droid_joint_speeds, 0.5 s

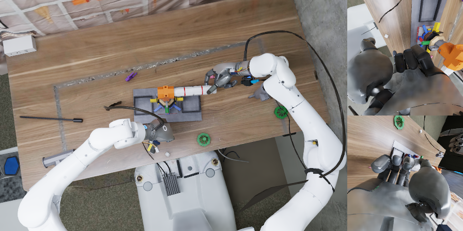R joints 12 -60 -64 -89 25 -26 63, 549 -177 242, -54 59 -59, -69 8 72, 32, tips -50 -138 239, -48 -182 239, -11 -127 172, 11 -127 167, 23 -134 139. L joints -28 56 92 -115 8 -27 -47, 379 62 197, -5 34 -94, 43 -84 -33, 61, tips -80 130 220, -80 205 221, -32 148 127, -13 151 125, 2 166 111. Camera 290 20 1384, 16 -3 -99, -21 -98 0

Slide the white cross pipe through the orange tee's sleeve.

[0.01, 0.02, -0.01, -0.01, 0.00, -0.03, -0.02, 1.00, 0.000, 0.000, 0.000, 0.000, 0.000, 0.000, 0.000, 0.000, 0.000, 0.000, 0.000, 0.000, 0.000, 0.000, 0.000, 0.00, 0.00, 0.00, 0.00, 0.00, 0.00, 0.00, 0.33, 0.000, 0.000, 0.000, 0.000, 0.000, 0.000, 0.000, 0.000, 0.000, 0.000, 0.000, 0.000, 0.000, 0.000, 0.000]
